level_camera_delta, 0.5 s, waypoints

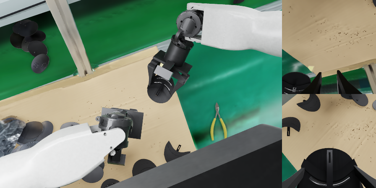R 59 876 329, -33 74 -59, -87 -1 49, 66. L -44 848 229, 5 92 38, -99 0 13, 22. Camera 989, 0 94 33, 100 0 0

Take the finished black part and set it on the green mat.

R638534569482562518459 L408575434455460498502
